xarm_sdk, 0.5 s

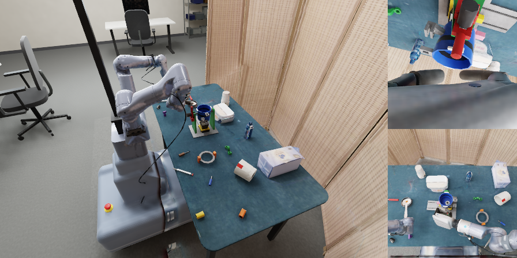R 365 38 240, 69 -7 -72, -12 97 -22, 20, tips -7 110 107, -24 130 133, -28 82 82, -48 88 81, -64 89 70. L 264 463 56, -26 1 -96, 21 98 -5, 8, tips -18 110 99, -2 121 132, 8 89 66, 27 85 67, 45 85 61. Camera 66 -923 873, 24 73 -65, 95 -32 -1
right.set_servo_cartesian([364.6, 37.6, 240.0, -163.2, 41.4, -161.5])
right.set_gripper_position(163)
right.move_thumb(-7.1, 109.7, 107.1)
right.move_index(-24.1, 130.0, 132.6)
right.move_middle(-28.0, 81.9, 82.0)
right.move_ring(-47.9, 87.6, 81.0)
right.move_little(-64.2, 89.4, 69.9)
left.set_servo_cartesian([263.8, 462.6, 55.6, -177.2, -15.1, 166.9])
left.set_gripper_position(68)
left.move_thumb(-17.6, 110.3, 99.1)
left.move_index(-2.2, 120.7, 131.6)
left.move_middle(8.2, 88.7, 66.3)
left.move_ring(27.2, 85.4, 67.3)
left.move_little(45.0, 84.7, 60.8)

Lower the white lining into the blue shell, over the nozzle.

right.set_servo_cartesian([364.6, 37.8, 240.0, -163.2, 41.5, -161.5])
right.set_gripper_position(219)
right.move_thumb(-6.9, 109.9, 106.7)
left.set_servo_cartesian([256.6, 477.0, 50.2, -178.0, -16.1, 170.1])
left.set_gripper_position(228)
left.move_thumb(-17.1, 108.2, 103.7)
left.move_index(-2.1, 125.9, 133.5)
